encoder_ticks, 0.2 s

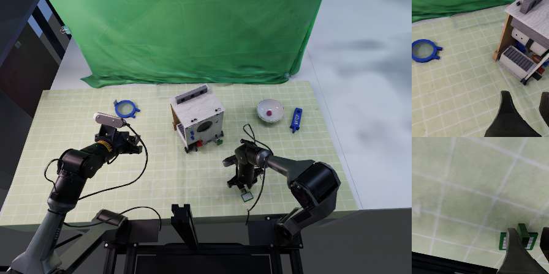R joints 36 93 -44 -1 54 13, 150 -164 30, -23 -10 -97, 40 -92 0, 27. L joints -19 46 -56 1 55 -1, 226 222 288, 69 -25 -68, -31 -95 4, 32. Camera -136 -10 934, 49 0 -87, 1 -100 0
2456,3109,1545,2036,2660,2192,27,1828,2570,1407,2054,2679,2038,32

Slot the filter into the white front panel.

2461,3121,1562,2044,2637,2187,27,1828,2570,1407,2054,2679,2038,32
